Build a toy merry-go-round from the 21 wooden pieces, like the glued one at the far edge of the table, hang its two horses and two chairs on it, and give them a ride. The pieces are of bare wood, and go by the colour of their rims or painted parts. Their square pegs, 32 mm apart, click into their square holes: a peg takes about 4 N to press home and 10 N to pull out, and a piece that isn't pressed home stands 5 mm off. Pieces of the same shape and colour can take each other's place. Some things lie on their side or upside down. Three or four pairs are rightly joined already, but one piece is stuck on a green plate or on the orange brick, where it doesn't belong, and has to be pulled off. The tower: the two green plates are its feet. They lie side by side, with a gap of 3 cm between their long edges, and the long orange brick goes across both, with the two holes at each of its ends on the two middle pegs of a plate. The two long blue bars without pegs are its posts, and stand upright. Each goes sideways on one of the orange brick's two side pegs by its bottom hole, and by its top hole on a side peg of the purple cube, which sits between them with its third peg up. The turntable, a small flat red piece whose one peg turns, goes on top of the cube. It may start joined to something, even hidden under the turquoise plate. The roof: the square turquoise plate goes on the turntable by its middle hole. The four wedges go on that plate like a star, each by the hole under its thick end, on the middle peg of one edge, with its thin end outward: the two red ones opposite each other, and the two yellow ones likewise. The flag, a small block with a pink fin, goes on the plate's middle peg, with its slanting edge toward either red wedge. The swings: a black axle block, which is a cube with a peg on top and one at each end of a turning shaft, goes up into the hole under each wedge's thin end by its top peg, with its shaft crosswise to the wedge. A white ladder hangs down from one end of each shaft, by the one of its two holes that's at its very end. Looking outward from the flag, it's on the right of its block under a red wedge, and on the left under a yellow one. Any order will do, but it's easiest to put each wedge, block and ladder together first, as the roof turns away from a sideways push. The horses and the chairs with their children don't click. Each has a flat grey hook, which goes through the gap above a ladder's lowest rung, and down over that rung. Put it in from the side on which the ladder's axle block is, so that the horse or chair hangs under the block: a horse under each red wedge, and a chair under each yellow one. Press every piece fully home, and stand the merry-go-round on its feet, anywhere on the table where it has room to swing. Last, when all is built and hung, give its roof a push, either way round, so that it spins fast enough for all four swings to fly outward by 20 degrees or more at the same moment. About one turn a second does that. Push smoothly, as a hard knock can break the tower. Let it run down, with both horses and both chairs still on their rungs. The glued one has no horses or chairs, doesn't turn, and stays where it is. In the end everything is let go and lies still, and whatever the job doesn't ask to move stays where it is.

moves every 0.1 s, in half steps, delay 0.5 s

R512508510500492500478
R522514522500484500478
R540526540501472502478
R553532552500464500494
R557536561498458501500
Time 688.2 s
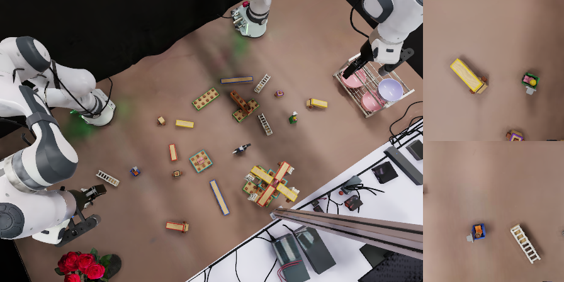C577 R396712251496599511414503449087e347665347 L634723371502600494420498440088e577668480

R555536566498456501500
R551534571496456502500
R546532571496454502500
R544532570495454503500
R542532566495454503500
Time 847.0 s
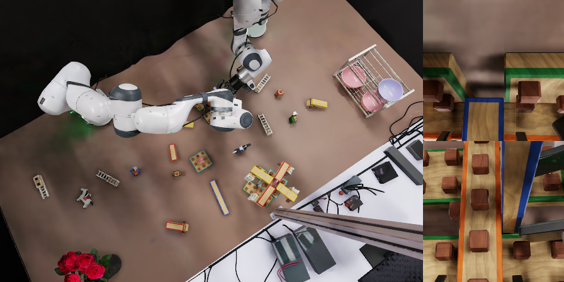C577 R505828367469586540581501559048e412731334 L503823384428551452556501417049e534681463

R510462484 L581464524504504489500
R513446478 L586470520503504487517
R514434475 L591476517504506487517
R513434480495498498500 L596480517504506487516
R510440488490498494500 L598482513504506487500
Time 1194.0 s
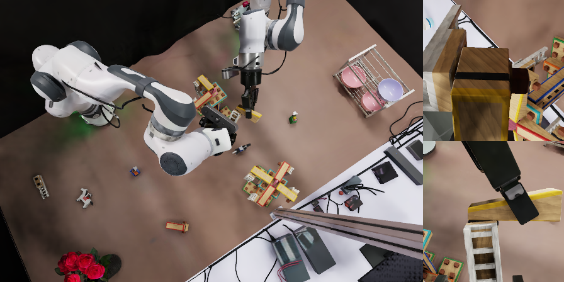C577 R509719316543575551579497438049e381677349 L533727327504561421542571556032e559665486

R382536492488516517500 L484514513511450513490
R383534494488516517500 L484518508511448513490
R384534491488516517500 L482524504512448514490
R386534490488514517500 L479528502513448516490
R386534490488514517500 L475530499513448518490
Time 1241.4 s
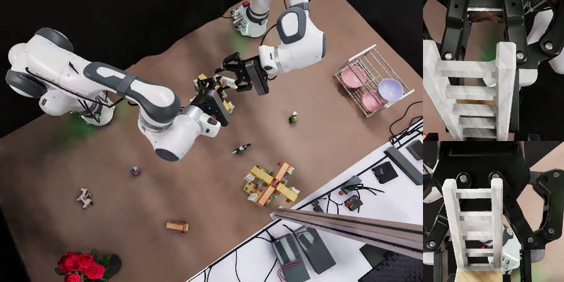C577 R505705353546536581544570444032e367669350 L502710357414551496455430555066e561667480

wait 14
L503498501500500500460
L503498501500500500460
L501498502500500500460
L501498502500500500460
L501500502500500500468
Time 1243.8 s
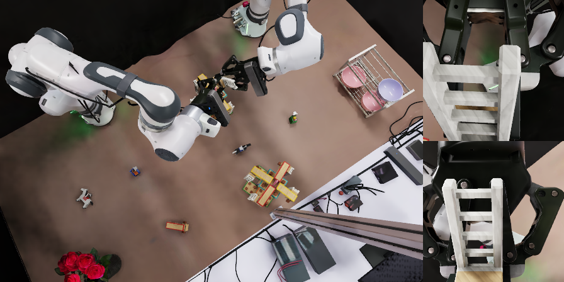C577 R505705353546537581544570443032e367669350 L501710357414551496456429555032e561667479

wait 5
R500500500502500499517
R500500500502500499517
R500500500502500499517
R500500500502500499512
hold
hold
hold
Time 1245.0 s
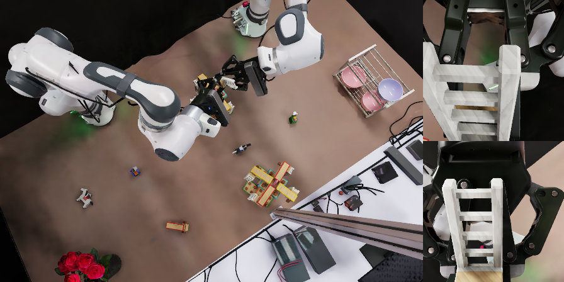C577 R505705353546537581544570443034e367669350 L501710357414551496456429555032e561667479

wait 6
R491494487
R484488472
R474480457
R468472445
R468474440496502500500
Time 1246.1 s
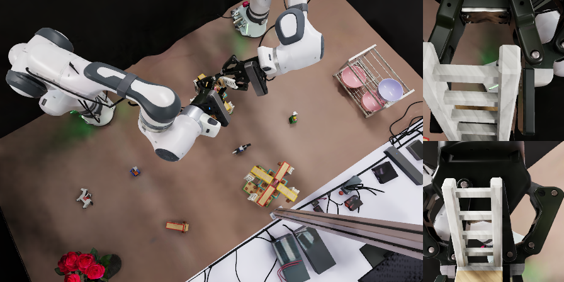C577 R505705353546537581544570444048e367670350 L501710357414551496456429555032e561667480

R468478440492502502500
R465496439487504504500
R461512435484504508500
R455532428480504510500
R450544427477504512500
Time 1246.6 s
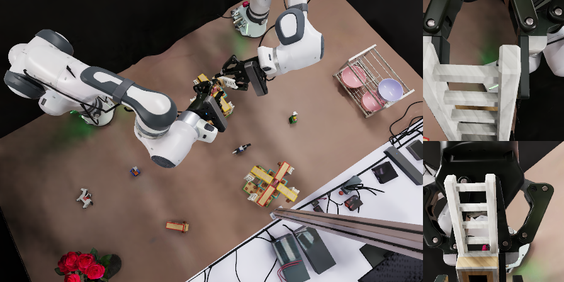C577 R502703347546535582544571445048e366670349 L501710357414551496456429555032e561667480

R449552425477504512517
R450558427475504513517
R449564429477504512517
R450568431477504512500
R452570430477504512500
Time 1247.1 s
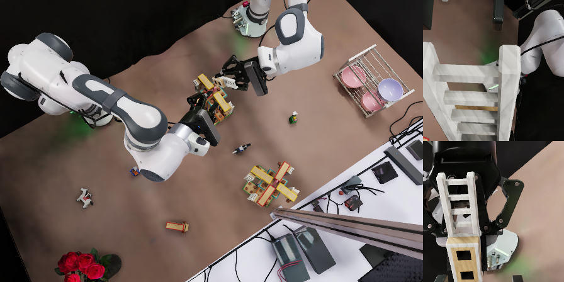C577 R497704335548539579540570441048e365670347 L501710357414551496456429555032e561667480

R454572429477504512500
R456572426476504510500
R458574425474504511500
R460574424474504511500
R462576423474504511500
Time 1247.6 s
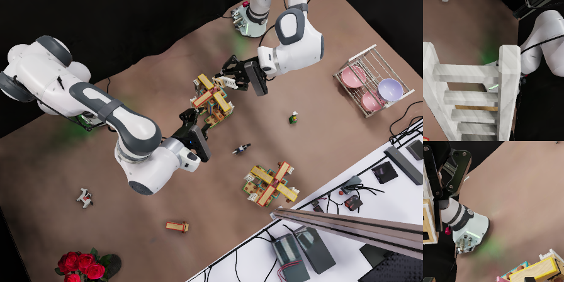C577 R490713322548549573533567433065e364670345 L501710357414551496456429555032e561667480

R463574422474504511500
R462576420474504511500
R460574419475504513500
R460574419477504512500
R460572419477504512500
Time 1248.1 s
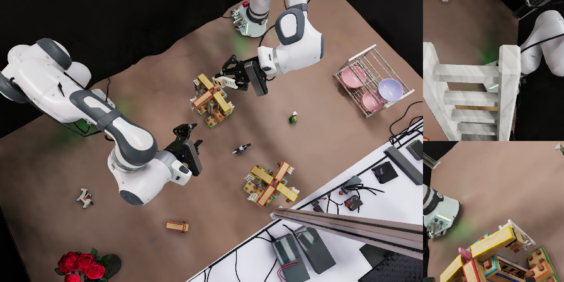C577 R483724310547558566527562426065e363670344 L501710357414551496456429555032e561667480

R460572419474504511500
R460572419474504511500
R458572420475502513500
R456570421475502513500
R457570419475502513500
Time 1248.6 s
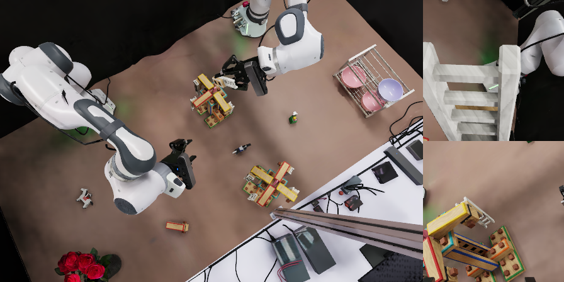C577 R477735298546566559520557420065e363670342 L501710357414551496456429555032e561667480

R457570419475502513500
R457570419475502513500
R457570419475502513500
R457568419477502512500
R457568419477502512500
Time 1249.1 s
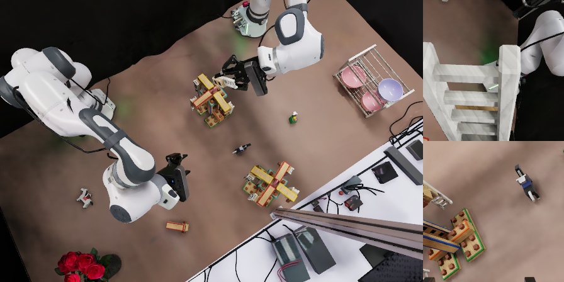C577 R471748284544575549513549414065e365672339 L501710357414551496456429555032e561667480

R457568419475500513500
R457568419476500514500
R457566419476500514500
R457564419476500514500
R456564417476500514500
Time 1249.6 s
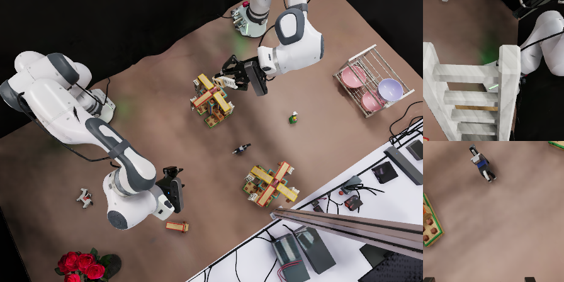C577 R465759272542581541507542410065e366674337 L501710357414551496456429555032e561667480

R456564417476500514500
R458562416475500513500
R457562414476500514500
R457562414476500514500
R457560414476500514500e511524468
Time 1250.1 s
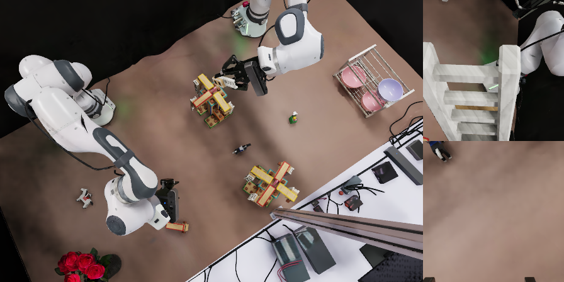C577 R458772258538587531500533406065e369677333 L501710357414551496456429555032e561667480

R461560412476498514500e513526467
R463558413478498513500
R466556414478498513500
R469556411478498513500
R471554411478498513500
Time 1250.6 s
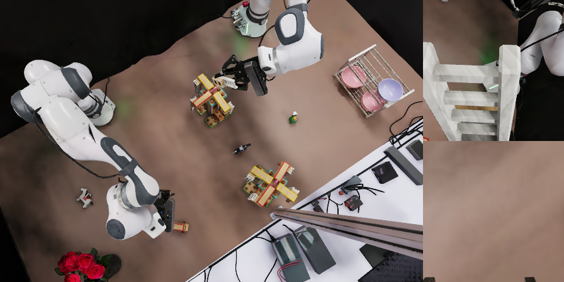C577 R451784245533592520494524403065e372680329 L501710357414551496456429555032e561667480

R479538430481496512500
R480532434481496512500
R481524440483496511500
R481520440482496509500
R483516448484494508500
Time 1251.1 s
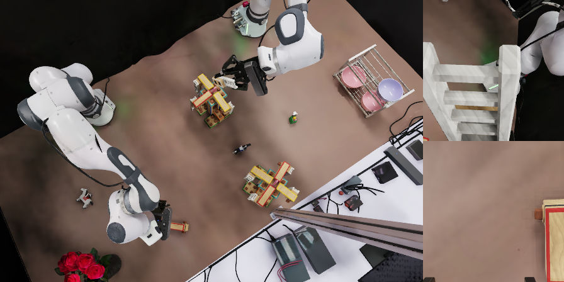C577 R444796233528595511488514402065e374685323 L501710357414551496456429555032e561667480

R485514452487494509500
R487510455487494509500
R489508456487494509500
R490506458487494509500
R493504463488494508500
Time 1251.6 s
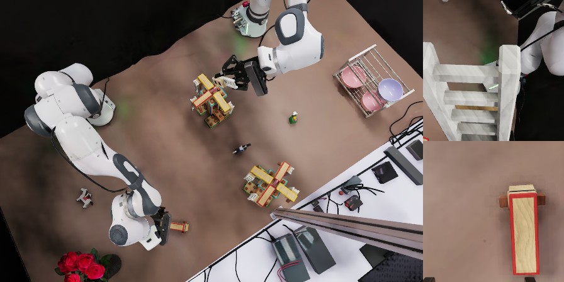C577 R441804225525597505486508401065e377689320 L501710357414551496456429555032e561667480

R491504464488494508500
R490504462488494508500
R491504464487494506500
R493500468487494506500
R495498471489494505500
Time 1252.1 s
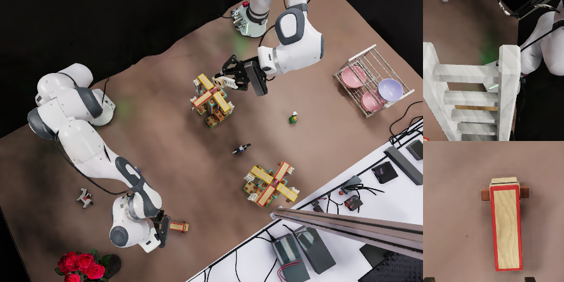C577 R439807222523597502485506401065e378691318 L501710357414551496456429555032e561667480

R496494475490492507500
R497492477492492506500
R497492477492492506500
R499494480493494504500
R497498486495496503500
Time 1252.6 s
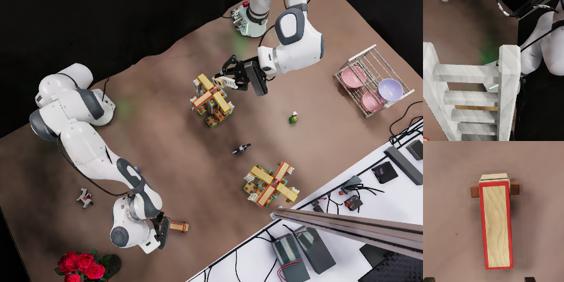C577 R438809219522598500484504401065e379693317 L501710357414551496456429555032e561667480

R498500492
hold
hold
hold
hold
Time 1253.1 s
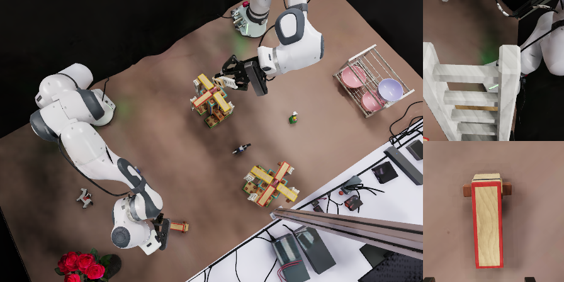C577 R438808217520598498487500401065e379693317 L501710357414551496456429555032e561667480

hold
R505512502
R512524501
R521544501
R530560501
R534570501502500499500
R533570499
R528552497
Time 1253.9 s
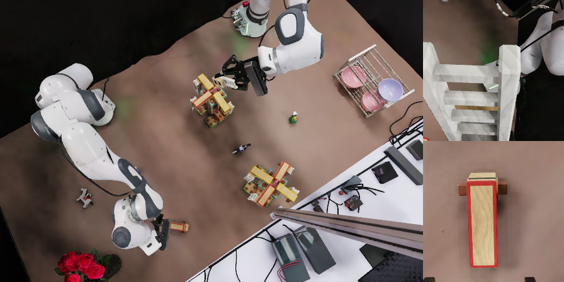C577 R437808216519598497488499401065e379693317 L501710357414551496456429555032e561667480

R525542496502502495500
R523532497504504494500
R522528500504504494500
R521520501503504492500
R519518502503504492500
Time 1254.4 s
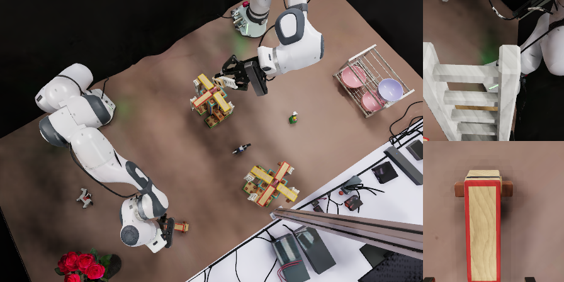C577 R440819216517598497489499401065e382699314 L501710357414551496456429555032e561667480

R520516504503504492500
R520516504503504492500
R520512504503504492500
R520512504503504492500
R520512504504504491500
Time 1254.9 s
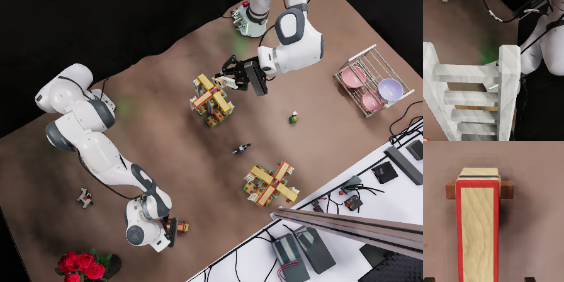C577 R441825216516599497490499401065e384704312 L501710357414551496456429555032e561667480

R520512504504506491500
R520510504504506491500
R518506504503504492500
R518504504503504492500
R518500504503504492500
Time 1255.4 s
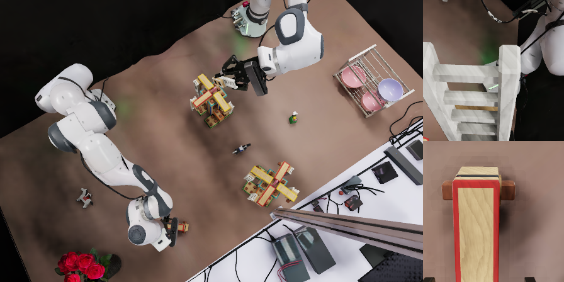C577 R441828216516599497490498400065e385706311 L501710357414551496456429555032e561667480

R518500504503504492500
R518500504503504492500
R513500504503504492500
R508500503
hold
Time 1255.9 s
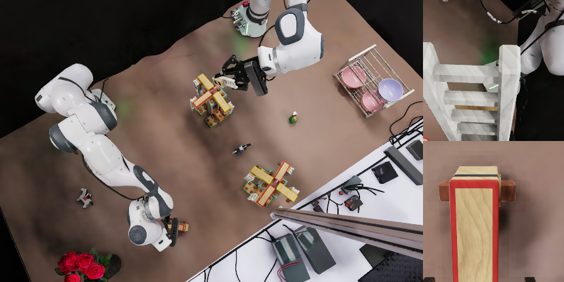C577 R442829215516599497490499401065e385707311 L501710357414551496456429555032e561667480

hold
hold
hold
hold
hold
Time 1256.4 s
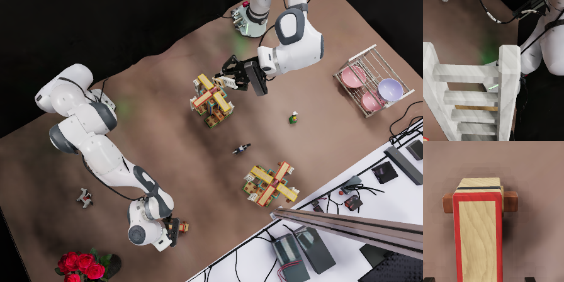C577 R444829216520598498488500401065e385707311 L501710357414551496456429555032e561667480

R500500500500500500460
R500500500500500500460
R500500500500500500460
R500500500501500502460
R500500500501500502468
R500500500501500502468
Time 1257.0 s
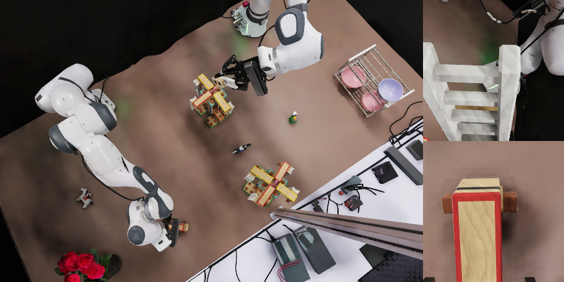C577 R444829216520598498488501401065e385707310 L501710357414551496456429555032e561667480

R500500500501500502468
hold
hold
hold
hold
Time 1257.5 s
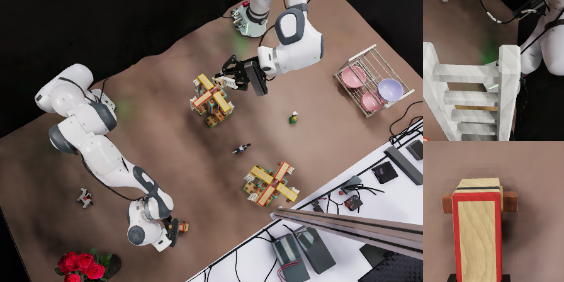C577 R444829216520598498488501401031e385707310 L501710357414551496456429555032e561667480

hold
hold
R496500502
R496500500
R496500500
R496500500
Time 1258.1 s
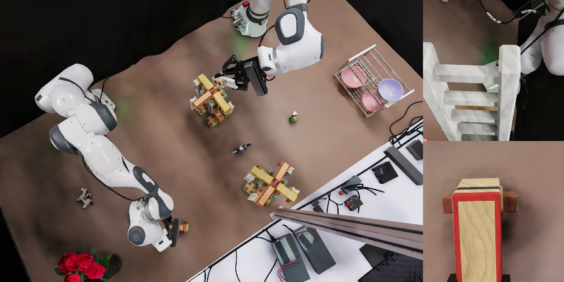C577 R444829216520598498488501401031e385707310 L501710357414551496456429555032e561667480

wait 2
R498482501 L503496501510498502490
R498462501 L507492501519496506490
R500442504496498500490 L514486502534492510490
R503424510496494500490 L517482498542488513490
R505412529491488500490 L521480494547486514490
R506408544488482499490 L522480491551486517490
R508408565487478500490 L522482491551486517490
R508410579484474499490 L522484491548488516490
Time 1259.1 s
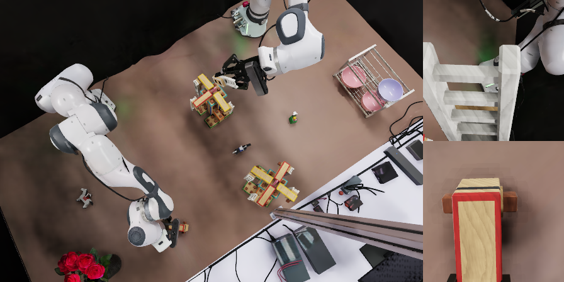C577 R444828215520598498488501401031e385707311 L501709358413550497456426551032e561667479

R502426575484476499490 L517488489538490513490
R502428580484476499490 L516486492538490513490
R501428582482474500490 L516484492539490512490
R498436572484476499490 L514486493535490512490
R501432578481474498490 L519486493538490513490
